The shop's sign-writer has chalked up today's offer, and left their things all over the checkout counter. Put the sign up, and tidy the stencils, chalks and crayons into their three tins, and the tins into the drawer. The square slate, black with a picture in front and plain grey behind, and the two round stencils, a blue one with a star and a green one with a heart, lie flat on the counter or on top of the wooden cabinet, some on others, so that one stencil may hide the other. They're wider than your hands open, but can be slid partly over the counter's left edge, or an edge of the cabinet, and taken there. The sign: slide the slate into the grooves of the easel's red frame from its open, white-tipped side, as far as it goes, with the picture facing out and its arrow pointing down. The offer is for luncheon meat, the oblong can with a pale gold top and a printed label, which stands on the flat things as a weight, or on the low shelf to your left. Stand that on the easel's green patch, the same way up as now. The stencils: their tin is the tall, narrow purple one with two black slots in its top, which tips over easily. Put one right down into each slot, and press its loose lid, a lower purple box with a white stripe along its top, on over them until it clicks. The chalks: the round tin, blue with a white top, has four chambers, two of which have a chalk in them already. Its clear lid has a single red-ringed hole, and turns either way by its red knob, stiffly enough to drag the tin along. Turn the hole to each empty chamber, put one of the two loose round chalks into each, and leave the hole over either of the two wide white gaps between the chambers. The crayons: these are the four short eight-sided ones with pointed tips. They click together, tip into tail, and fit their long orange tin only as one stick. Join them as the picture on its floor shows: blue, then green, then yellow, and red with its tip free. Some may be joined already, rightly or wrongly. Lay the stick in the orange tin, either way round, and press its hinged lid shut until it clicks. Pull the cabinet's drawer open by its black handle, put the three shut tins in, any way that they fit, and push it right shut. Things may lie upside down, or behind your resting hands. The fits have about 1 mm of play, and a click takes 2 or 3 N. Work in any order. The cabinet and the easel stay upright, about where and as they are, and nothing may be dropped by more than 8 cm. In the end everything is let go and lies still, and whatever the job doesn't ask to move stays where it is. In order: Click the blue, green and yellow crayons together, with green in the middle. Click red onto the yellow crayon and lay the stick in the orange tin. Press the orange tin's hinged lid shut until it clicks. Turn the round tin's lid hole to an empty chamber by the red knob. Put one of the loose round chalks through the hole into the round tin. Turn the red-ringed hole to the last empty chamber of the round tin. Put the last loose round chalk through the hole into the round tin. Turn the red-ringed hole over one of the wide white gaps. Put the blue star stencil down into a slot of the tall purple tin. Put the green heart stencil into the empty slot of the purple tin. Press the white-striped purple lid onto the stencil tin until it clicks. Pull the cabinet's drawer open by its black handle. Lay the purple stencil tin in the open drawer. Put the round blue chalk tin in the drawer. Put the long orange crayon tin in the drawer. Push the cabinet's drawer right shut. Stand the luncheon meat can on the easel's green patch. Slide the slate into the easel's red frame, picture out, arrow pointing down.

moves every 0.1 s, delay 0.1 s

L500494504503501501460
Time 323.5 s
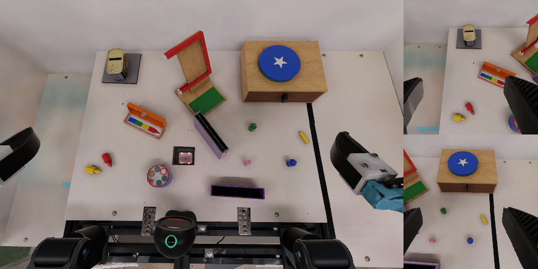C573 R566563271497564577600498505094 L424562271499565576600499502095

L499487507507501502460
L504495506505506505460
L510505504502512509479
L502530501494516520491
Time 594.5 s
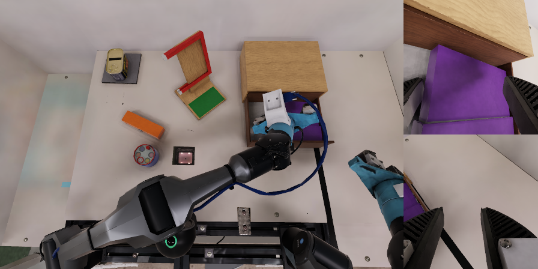C573 R604604269547563562579501439042 L567629311544563564581442502093

L491497505
L493497506
L493497507
L494497507
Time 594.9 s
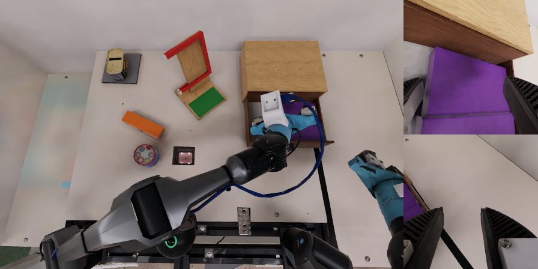C573 R604604269547563562579501439042 L566629310544563563581441501093

L494497507
L495497505
L497498504
L498499502
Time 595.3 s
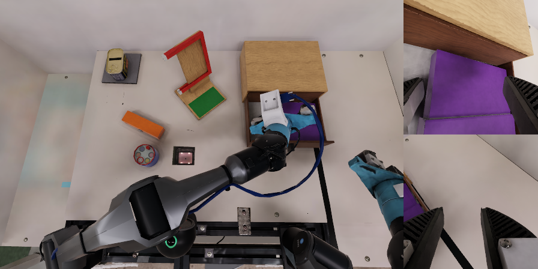C573 R604604269547563562579501439042 L565629311544563564581442501093

hold
hold
L497490496
L493479493
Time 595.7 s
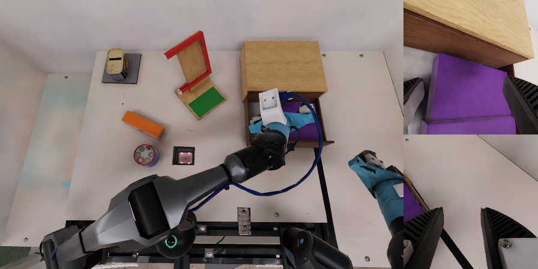C573 R604604269547563562579501439042 L565628312544563564581442502093

L490471490
L489468489
L492480490
L496494491
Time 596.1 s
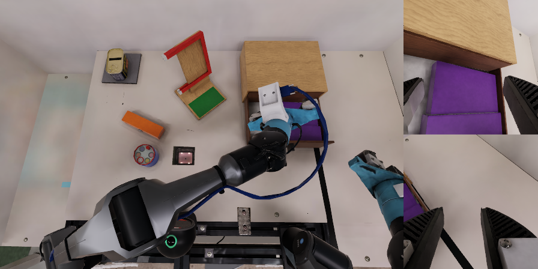C573 R604604269547563562579501439042 L561617311545561566580440501093

L499504493498500502500
L499508494497500502500
L500508494498500502500
L500507494
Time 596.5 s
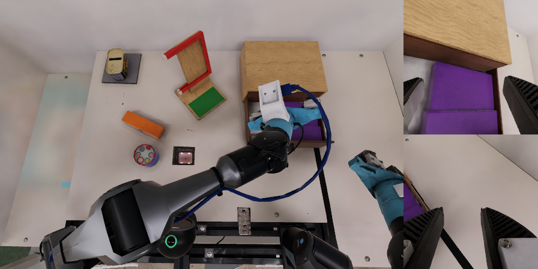C573 R604604269547563562579501439042 L561616310544562565581441501093

L500505496
L500505497
L500503499
L500503499
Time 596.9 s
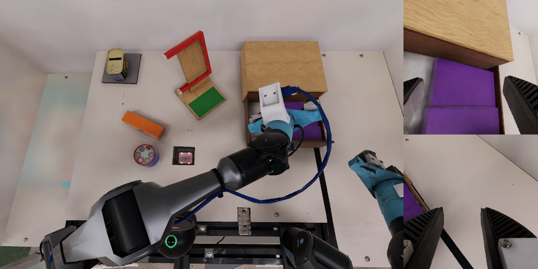C573 R604604269547563562579501439042 L561617309544562565581441501093

L500502500
L500502500
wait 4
R500500500500500500540 L488488499500501502500
R500500500500500500540 L476475499500502503500
R480503502500491499534 L450468496501505508500
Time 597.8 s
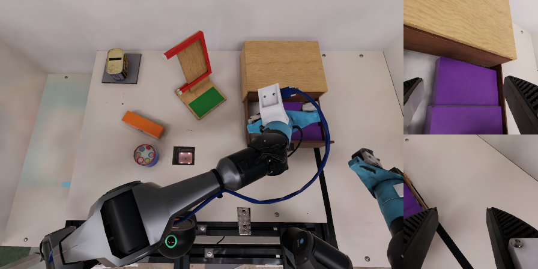C573 R604604269547563562579501439065 L560618308543564564583444501093

R461505505501483499515 L431462494502507511500
R437508511500470500505 L418468495502508513500
R425509515498463500500 L415475494502508513500
R418509514496458500500 L416482491502508512500
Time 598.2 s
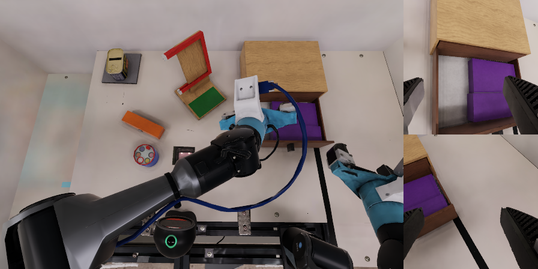C573 R588604273528562573593501464089 L534608304537571560591458494093

R414511511494456500500 L416485490502508511500
R414512504490457499500 L416487489503507509500
R414513500487457498500 L417488489503506508500
R415513497485460496500 L416490489504504506500
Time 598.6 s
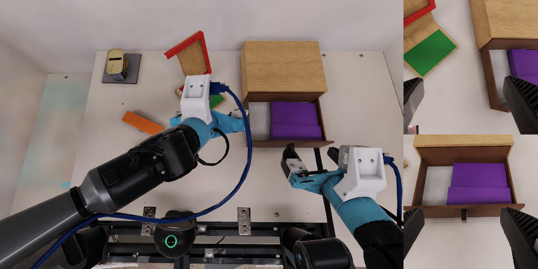C573 R562607275494567574600500507089 L508605299532576557594470487093

R416513496484461494500 L416491490505503506500
R415514494484464492500 L416492490506500505500
R416513494485467491500 L416492490507498504500
R416512494487471491500 L416492490508495503500
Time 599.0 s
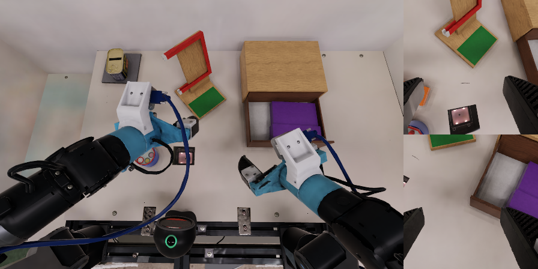C573 R531611273470582549585499553089 L475604294526576560597480484093

R417511495489474491500 L416493490510493503500
R417509496491477493500 L416494491511489504500
R417508497493479494500 L415494491511487505500
R418507497495481496500 L414495491511483506500
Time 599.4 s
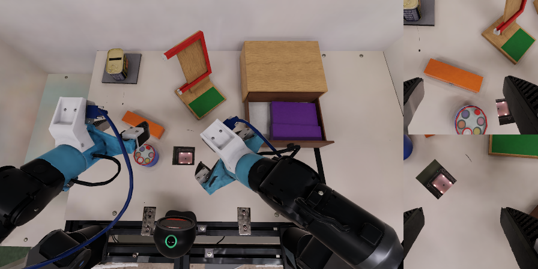C573 R503615273467589531567499574089 L446604289514572568599487494093

R418507497497483497500 L414495490510480507500
R422506497498485499500 L417496489508478508500
R425506497499487500500 L419497488506477509500
R437505495500489500500 L431497490504480508500
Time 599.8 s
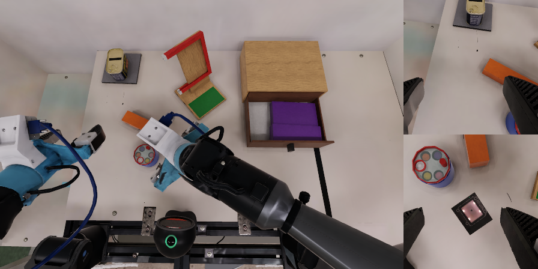C573 R475617273464590523553500585089 L418604284490568573598496518093

R447504494500491501500 L442497491503483508500
R470503494500495500500 L465495496503490505500
R487501495 L483494499503495502500
R498500496 L495494502503498500500
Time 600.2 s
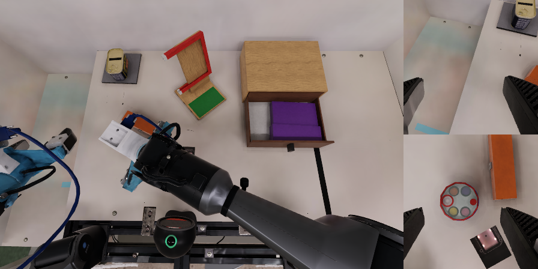C573 R462619272461590521547500588089 L404605281475567570595502531093

R500500496 L498494502503499500500
R500500496 L498494503503499500500
R500500496 L498494502503499500500
R500500497 L499494502
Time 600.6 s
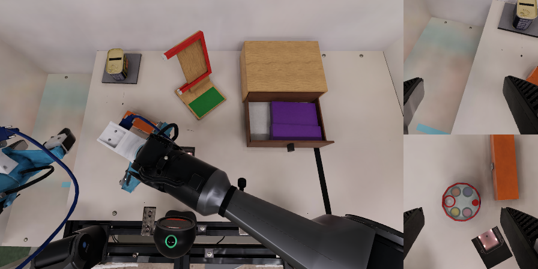C573 R462619272461590520547500589089 L404605281476567571595502531093

L499495502
L499497501
L499498501
hold
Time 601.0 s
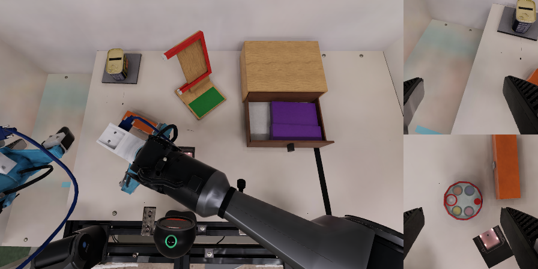C573 R462619271462590520546500589089 L403604281475565572595501532093

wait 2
R498508502
R495516503
R493523504
R492528504500499501500
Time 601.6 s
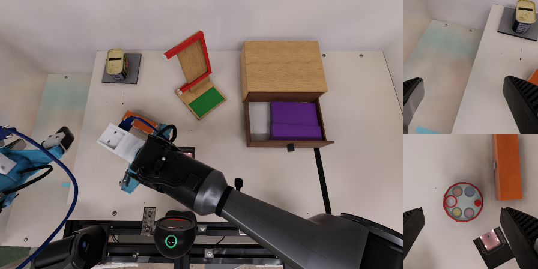C573 R461622272462590520546500589089 L403604281475565572595501531093

R492529503
R492530503
R495521503
R498512501
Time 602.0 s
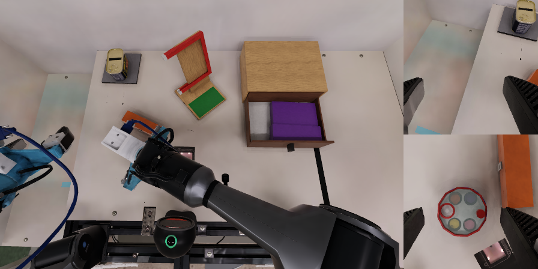C573 R458630273462590520546500589089 L403604281475565572595501531093

R500505500
R500503500
R501503500
R501503500
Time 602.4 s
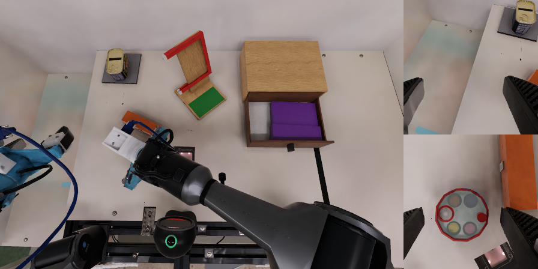C573 R458630273461590520546500589089 L403604281475565572595501531093

R501503500
hold
hold
R500500500500500500463
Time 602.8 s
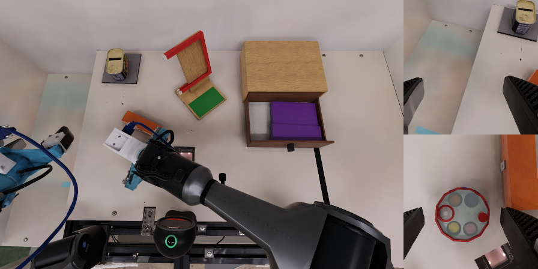C573 R458631273461590520546500589089 L403604281475565572595501531093

R500500500500500500463
R500500500500500500476
R500500500500500500489
R500500500500500500489
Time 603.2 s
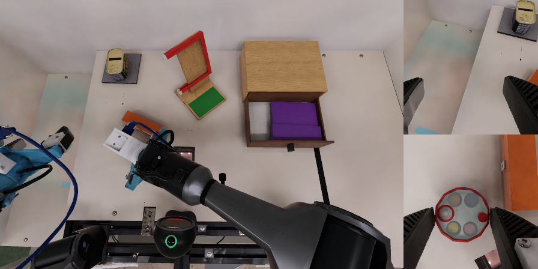C573 R458631273461590520546500589064 L403604281475565572595501531093

R500500500500500500489
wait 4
R500493500
R501487501
R509473504500501499490
R517459507500503500490
R538450517501506501490
R554446527502510503490
